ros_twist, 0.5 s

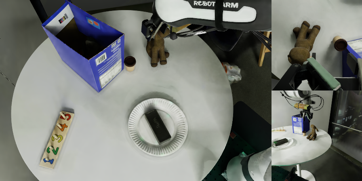R 561 -6 215, 13 6 -99, 6 100 6, 62. Camera 213 383 798, 34 -29 -89, -64 -77 1

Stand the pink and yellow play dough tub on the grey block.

twist: {linear: {x: 0.072, y: 0.085, z: -0.145}, angular: {x: -0.04, y: -0.29, z: 0.52}}
gripper: {position: 0.068}
